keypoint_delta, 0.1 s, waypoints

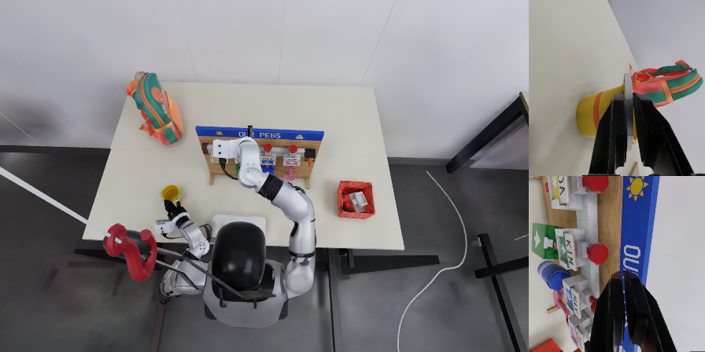R -58 741 496, -15 71 69, 1 -70 71, 0. L -353 1002 401, -66 18 73, 10 -94 32, 6. Camera 1069, 1 89 46, 100 -1 0

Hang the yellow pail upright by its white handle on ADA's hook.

R500500500501499500501499500 L505481508497525492496511490
